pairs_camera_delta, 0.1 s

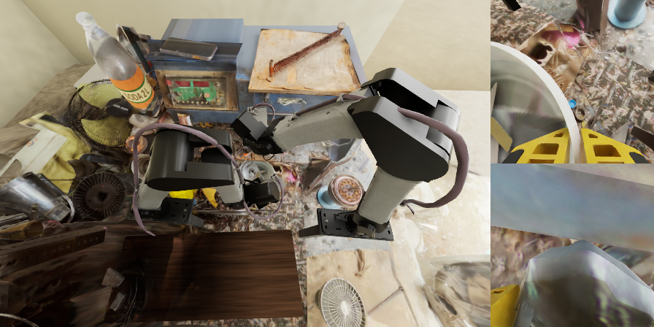R 54 -118 639, 6 -36 93, 99 -10 -10, 71. L 91 108 686, 49 -2 87, 49 83 -26, 6. Camera 586, -4 -43 -90

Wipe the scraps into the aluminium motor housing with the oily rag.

R: position x=-30 y=-7 z=+4 rotation rx=-1.4 ry=-0.3 rz=+1.5 grip=-13 | L: position x=-26 y=-13 z=-6 rotation rx=+0.3 ry=-0.5 rz=-4.6 grip=-6
